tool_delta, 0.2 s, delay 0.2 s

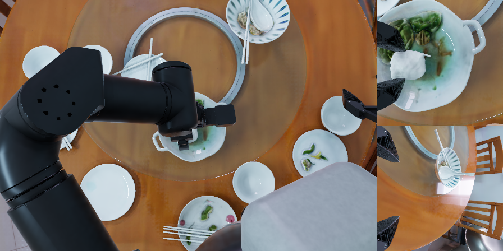R 431 787 272, -32 58 75, 92 0 39, 92. L -17 925 160, 3 100 1, 11 1 -99, 46. Camera 1002, 0 98 20, 100 0 0

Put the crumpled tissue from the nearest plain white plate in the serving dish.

L500501522500500500490
